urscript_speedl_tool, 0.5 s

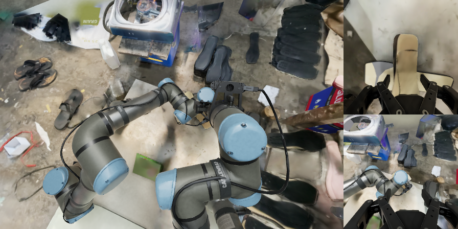R 123 560 170, 6 87 49, 99 0 -12, 88. L 114 965 245, 0 100 1, -83 1 -56, 88. Camera 980, -5 97 23, 100 5 0

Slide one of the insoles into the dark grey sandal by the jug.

speedl(in_tool([0.000, 0.000, 0.000, 0.00, 0.00, 0.00]), a=5) # right
rq_move(0) # right
speedl(in_tool([-0.001, -0.001, -0.001, 0.00, 0.00, 0.00]), a=5) # left
rq_move(162) # left
